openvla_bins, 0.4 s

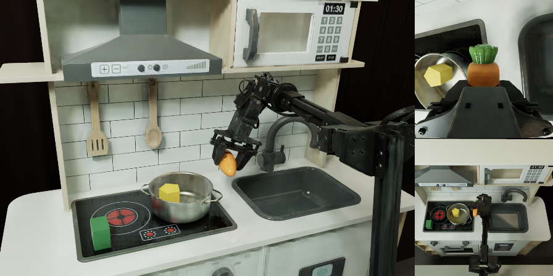R 40 44 717, -36 85 37, 91 25 32, 36. Camera 391, 3 -93 -37

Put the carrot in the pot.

117 132 121 132 154 133 115
